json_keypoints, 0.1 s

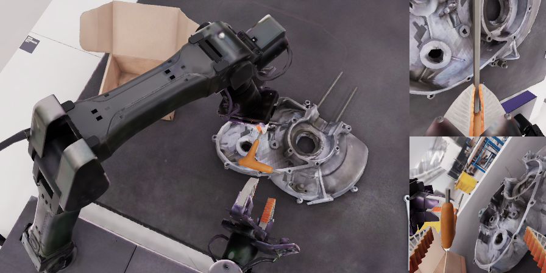R 258 -66 150, 100 -3 -7, -7 -56 -83, 90. L 382 -18 170, -3 -49 -87, -4 -87 49, 5. Camera 134 3 750, 31 12 -94, 37 -93 0
{"right": {"points": [138.7, -62.7, 157.8, 262.5, -35.6, 195.1, 254.3, -97.1, 103.9]}, "left": {"points": [385.8, 40.6, 274.9, 381.2, -29.4, 176.7, 382.2, -7.6, 164.3]}}

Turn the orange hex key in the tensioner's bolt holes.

{"right": {"points": [137.1, -55.0, 154.9, 260.9, -30.9, 194.1, 252.7, -90.2, 101.6]}, "left": {"points": [391.0, 26.9, 275.6, 388.7, -48.1, 181.4, 388.8, -31.5, 170.3]}}
